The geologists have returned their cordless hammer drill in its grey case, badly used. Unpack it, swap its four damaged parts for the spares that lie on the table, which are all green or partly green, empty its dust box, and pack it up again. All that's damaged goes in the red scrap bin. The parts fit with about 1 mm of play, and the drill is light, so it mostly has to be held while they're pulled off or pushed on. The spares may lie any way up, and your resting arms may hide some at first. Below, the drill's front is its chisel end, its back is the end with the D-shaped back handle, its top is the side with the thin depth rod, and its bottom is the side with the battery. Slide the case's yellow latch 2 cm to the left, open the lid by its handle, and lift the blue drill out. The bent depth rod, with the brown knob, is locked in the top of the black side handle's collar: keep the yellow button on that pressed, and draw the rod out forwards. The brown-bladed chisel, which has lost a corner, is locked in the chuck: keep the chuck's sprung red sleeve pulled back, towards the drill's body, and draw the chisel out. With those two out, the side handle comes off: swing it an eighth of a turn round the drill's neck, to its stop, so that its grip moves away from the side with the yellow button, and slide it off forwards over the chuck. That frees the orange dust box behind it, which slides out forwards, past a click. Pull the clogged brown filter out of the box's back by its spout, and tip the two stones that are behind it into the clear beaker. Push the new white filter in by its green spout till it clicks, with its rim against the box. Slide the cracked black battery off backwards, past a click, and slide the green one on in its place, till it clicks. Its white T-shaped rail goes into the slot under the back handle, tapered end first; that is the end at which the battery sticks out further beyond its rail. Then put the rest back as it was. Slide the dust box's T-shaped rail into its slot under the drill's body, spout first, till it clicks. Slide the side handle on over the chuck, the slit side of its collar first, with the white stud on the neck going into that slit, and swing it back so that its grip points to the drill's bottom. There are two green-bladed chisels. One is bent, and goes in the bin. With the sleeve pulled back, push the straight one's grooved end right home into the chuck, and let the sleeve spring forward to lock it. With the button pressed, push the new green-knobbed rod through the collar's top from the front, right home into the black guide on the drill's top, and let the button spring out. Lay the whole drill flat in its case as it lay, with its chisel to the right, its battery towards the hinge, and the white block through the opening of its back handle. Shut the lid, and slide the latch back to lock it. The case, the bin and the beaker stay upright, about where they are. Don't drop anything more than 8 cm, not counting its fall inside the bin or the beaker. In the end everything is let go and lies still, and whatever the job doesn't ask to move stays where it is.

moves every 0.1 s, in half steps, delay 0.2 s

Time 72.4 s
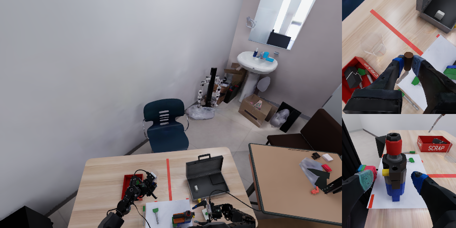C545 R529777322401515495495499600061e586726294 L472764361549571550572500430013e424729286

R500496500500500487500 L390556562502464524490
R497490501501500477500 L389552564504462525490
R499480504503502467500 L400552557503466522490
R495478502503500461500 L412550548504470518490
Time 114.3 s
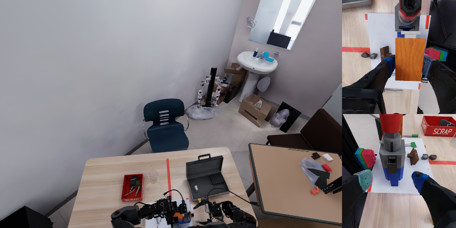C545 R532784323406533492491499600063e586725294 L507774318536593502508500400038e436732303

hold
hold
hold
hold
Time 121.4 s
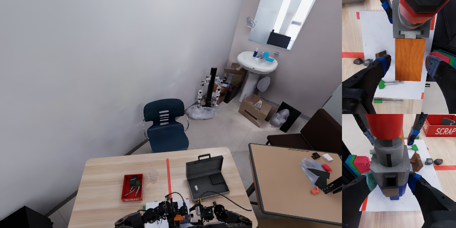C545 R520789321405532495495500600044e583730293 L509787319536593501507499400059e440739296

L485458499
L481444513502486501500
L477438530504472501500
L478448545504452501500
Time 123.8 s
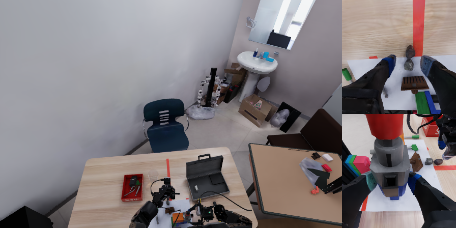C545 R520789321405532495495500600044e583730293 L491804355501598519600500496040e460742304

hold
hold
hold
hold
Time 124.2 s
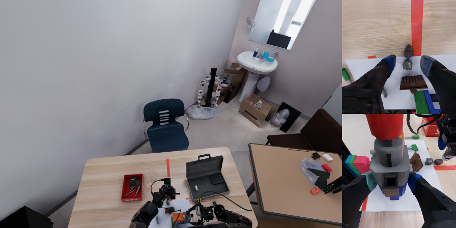C545 R520789321405532495495500600044e583730293 L492804355501598518600499496040e461742304

R502500501500500500521 L507510498
R502500501500500500521 L509522499
R502498501500502500516 L506530500501500498500
L499532502
R521492501 L497530503
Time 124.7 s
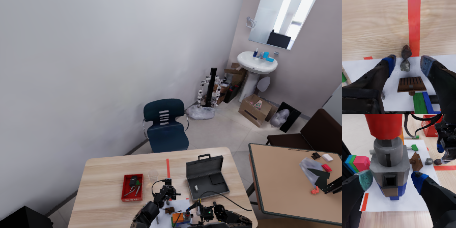C545 R520789321405532495495500600062e583730293 L493807355502598518600499495040e462743304

R542490500 L499528502
R569486502499506497500 L497516503502500501470
R582486503499512497500 L497504503502500501470
R595504501496536492500 L498498506502500501482
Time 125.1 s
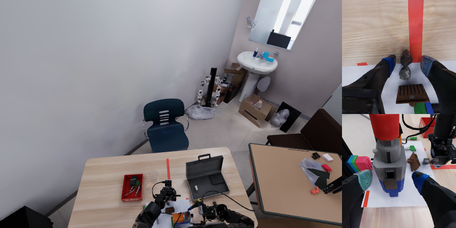C545 R526785322405530497497500600063e586727291 L493813355502598518600498495029e465743304

R594520498495558490500 L497498503502498501492
R591530489493566489500 L497500503502498501492
R584528489492566491500 L497500503502500501492
R582528490492566491500
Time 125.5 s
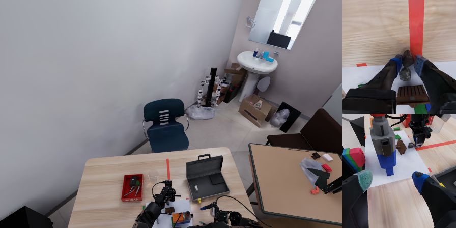C545 R545787323411535529532501595063e590721285 L493813355502598518600498495020e465743304

R584530491492568491500
R582530488492568491500 L499480502
R582528488492568491500 L499460502
R576528488492564493500 L492434512502500501490
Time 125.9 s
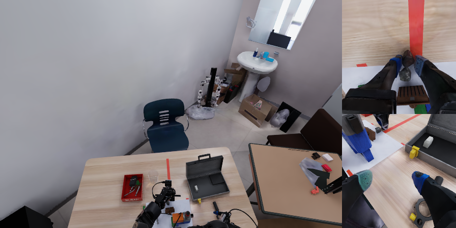C545 R563792322437541566573501568063e592719277 L494812355503598518600498496020e464743304

R572526489494562494500 L487418521506500500490
R553532499495548496500 L472404545515502501490
R534538505497532497500 L462398561519502500490
R516538514499516497500 L444406576523500501490
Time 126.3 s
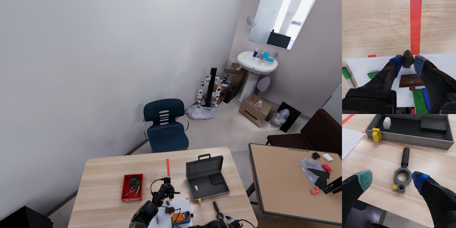C545 R577797320471545584595500532063e590721272 L491798358503598520600498496020e458741305

R506534519499506497500 L438416582525500500490
R502520513 L429442585528500499490
R501508504 L424462586530500500490
R501504496 L428496575523498500490
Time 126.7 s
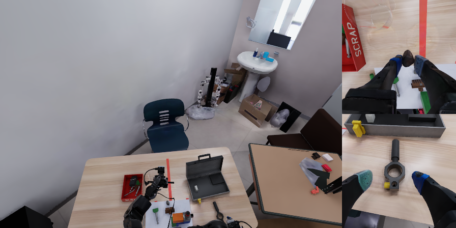C545 R579802323479546586597499524063e587726271 L481784371502594534600499495020e451737308

R501504498 L433518566519498500490e505498504
R501504498 L455538546511498499490e518500508
R499504497 L479546531
L498544518
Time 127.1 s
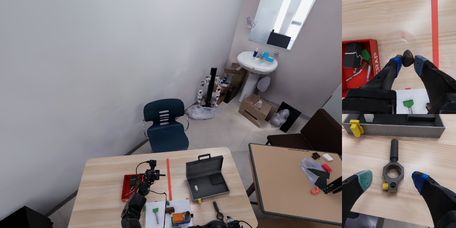C545 R579803323479546586597499524063e587727271 L468783386503587550600500495020e449735310

L500532519
L499518510
L499506502
hold
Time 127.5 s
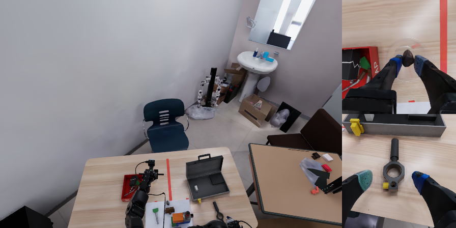C545 R579803323479546586597499525063e586727271 L466791390503587550600499496020e454734313

L503498503
L501498503
L503496503
L503496503
hold
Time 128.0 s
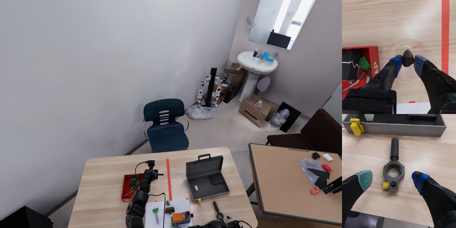C545 R579803323479546586597499525063e586727271 L466791390503587550600499496020e455733313

hold
hold
hold
hold
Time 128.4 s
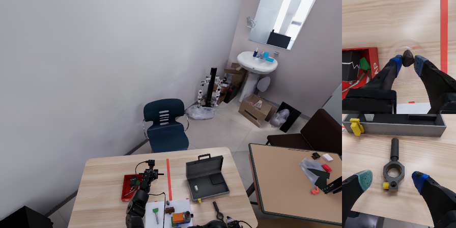C545 R579803323479546586597499525063e586727271 L466791390503587550600499496020e455733313

R499514510 L500500500500500500514
R497528520500502500500 L499500497500500500514
R498532525 L499500497500500500510
R499532521
R504520512501502498465 L499498497
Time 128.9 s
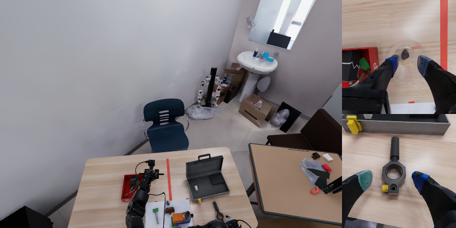C545 R578807326479546586597499524063e584730272 L466791390503586550600499496031e455733313

R505506504501502498465
R504498499501500498478 L498480487
R502496501503500499488 L496466473
R502498501502500501488 L493458459491500501500
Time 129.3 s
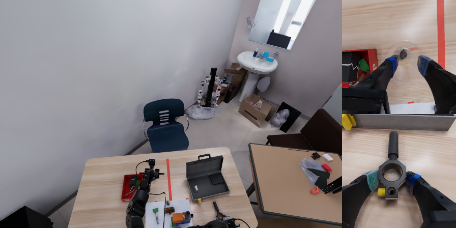C545 R578810327480547586597499523042e580734274 L467789390504586550600498496032e453734312

R502496501502500501488 L490458448483502501500
L501478441483500501508
L518500441485500501508
L549526424485502499505
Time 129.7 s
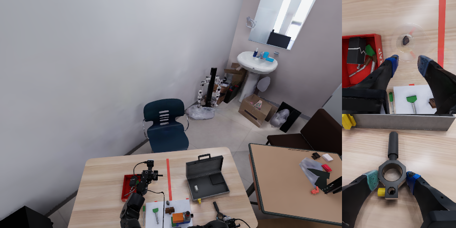C545 R578810327480547586597499523042e580734274 L465782381502591542600499497034e447735308

L570534414489502501500
L583540399489502501500
L592540396488502498500
L591538402489504496500
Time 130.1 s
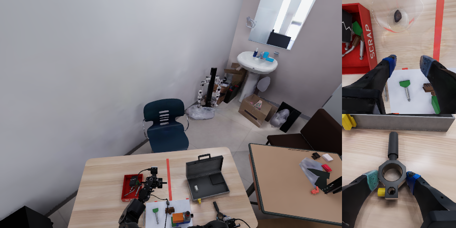C545 R578810327480546586597499523042e580734274 L473787367501594535600500497039e447739303

L582536408490502499500
L557544437494502500500e547532455
L541552461e553530457
L517554482495498496500
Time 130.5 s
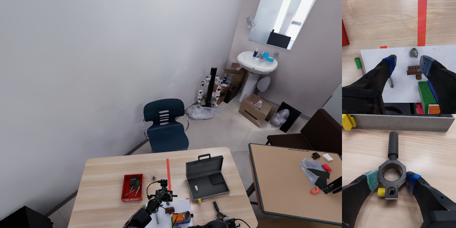C545 R578810327480546586597499523042e580734274 L491796348501596529600500495039e453745295

L501548496
L499526502
L502508501
hold
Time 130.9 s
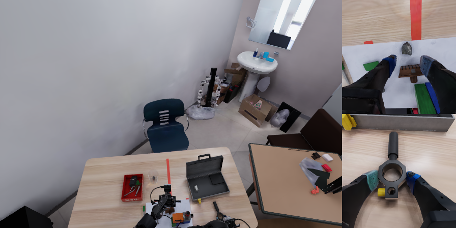C545 R578810327480546586597499523042e580734274 L492804346502596527600499495039e458748291

hold
L502510507
L502522511
L500530506
L501532504
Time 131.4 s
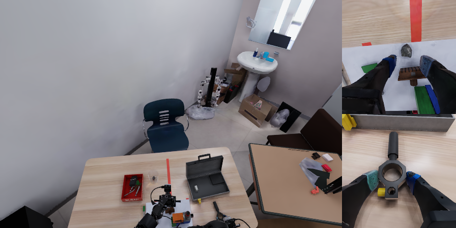C545 R578810327480546586597499523042e580734274 L493807347503596527600499495039e460748291

L500528506
L501524504
L499512504502498501472
L499504502500500500472
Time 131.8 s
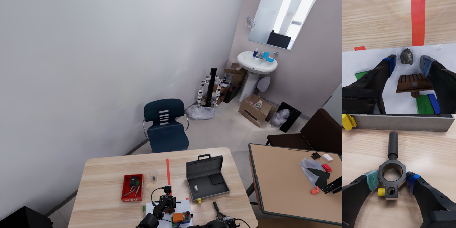C545 R578810327480546586597499523042e580734274 L493812347502596526600499495039e462748291

L501500503500500500482
L502500501500500500489
L500500500500500500489
L500500500500500500490
